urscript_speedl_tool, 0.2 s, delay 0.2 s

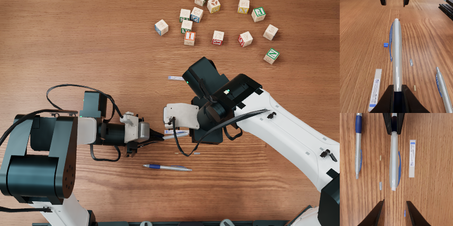R 63 777 214, -27 96 -2, 0 2 100, 22. L -24 839 211, 96 27 0, 0 -1 -100, 10. Camera 898, 0 95 32, 100 0 0

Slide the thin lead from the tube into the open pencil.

speedl(in_tool([0.008, 0.004, 0.003, 0.00, 0.00, 0.00]), a=5) # right
rq_move(195) # right
speedl(in_tool([0.000, 0.000, 0.000, 0.00, 0.00, 0.00]), a=5) # left
rq_move(237) # left
